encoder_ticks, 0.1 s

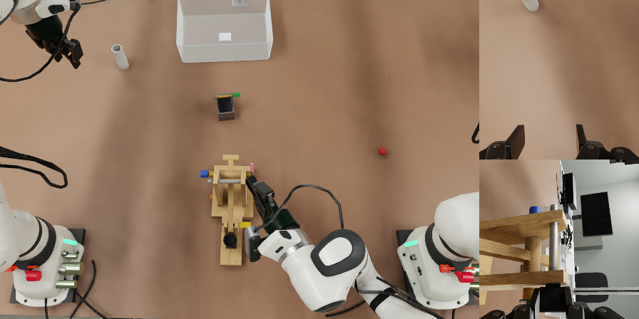R joints 8 -82 104 -155 -6 174 23, 136 -36 199, 86 47 -21, 22 2 97, 28. L joints -62 -31 43 -135 23 111 -4, 428 446 331, 0 -1 -100, -41 -91 1, 54. Camera -239 -15 1154, 42 1 -91, 0 -100 -1
2142,1111,3232,288,1975,4024,2304,28,1345,1691,2541,517,2313,3308,2000,54

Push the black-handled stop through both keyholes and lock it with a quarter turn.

2190,959,3314,319,1946,3949,2382,0,1345,1691,2541,517,2313,3308,2001,54
